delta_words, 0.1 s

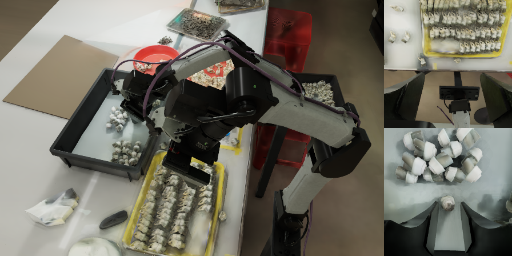R -221 867 770, -64 75 17, 24 -1 97, 33. L -1 587 375, -46 88 9, 20 1 98, 87. Camera 908, -1 77 64, 100 1 0

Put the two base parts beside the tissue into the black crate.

R right 2 up 9 near 1 tipaway 0 close 1
